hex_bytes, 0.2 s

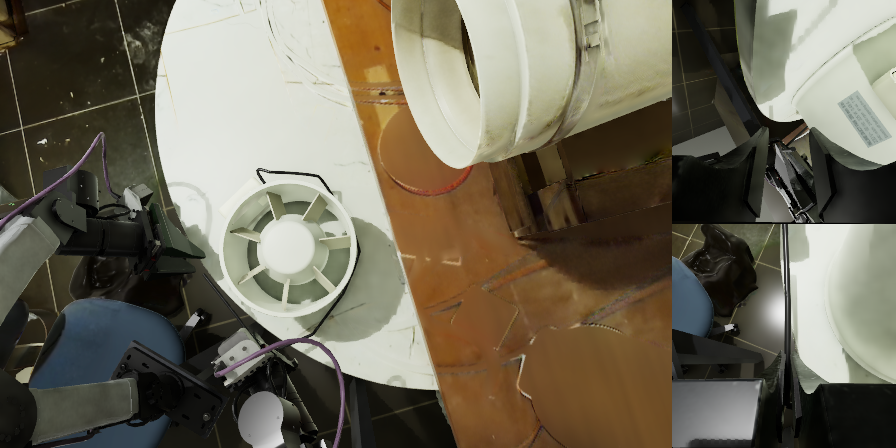R -154 664 -114, -54 51 66, 79 5 61, 4. L -267 669 22, 64 77 -1, 62 -52 59, 37. Camera 761, -2 99 12, 100 2 0

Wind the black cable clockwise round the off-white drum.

7FC7FA7FB80380480EFFF7FF7FF7F88057FA7FB977
